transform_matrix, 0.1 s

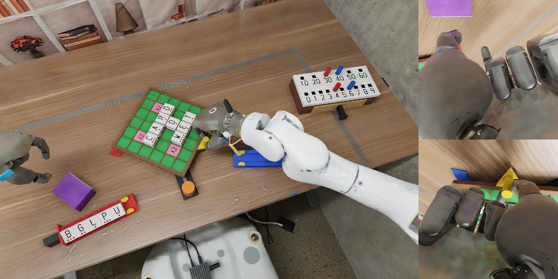R 504 -100 59, 0 0 -100, -100 -8 0, 14, tips -58 -151 228, -56 -173 228, -30 -138 133, -6 -138 135, 8 -150 123. L 530 291 150, 0 0 -100, 100 -1 0, 39, tips -67 141 221, -67 191 222, -35 150 122, -17 156 123, 5 158 114. Camera 173 11 783, 41 -15 -90, -35 -94 0
right matrix: 0.083 -0.997 -0.002 0.504 -0.997 -0.083 0.004 -0.100 -0.004 0.002 -1.000 0.059; gripper: 0.014; thumb: -0.058 -0.151 0.228; index: -0.056 -0.173 0.228; middle: -0.030 -0.138 0.133; ring: -0.006 -0.138 0.135; little: 0.008 -0.150 0.123
left matrix: 0.014 1.000 -0.002 0.530 1.000 -0.014 0.001 0.291 0.001 -0.002 -1.000 0.150; gripper: 0.039; thumb: -0.067 0.141 0.221; index: -0.067 0.191 0.222; middle: -0.035 0.150 0.122; ring: -0.017 0.156 0.123; little: 0.005 0.158 0.114

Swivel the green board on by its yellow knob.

right matrix: 0.079 -0.997 -0.001 0.528 -0.997 -0.079 -0.001 -0.121 0.001 0.001 -1.000 0.058; gripper: 0.012
left matrix: 0.015 1.000 -0.002 0.530 1.000 -0.015 0.000 0.291 -0.001 -0.002 -1.000 0.151; gripper: 0.042
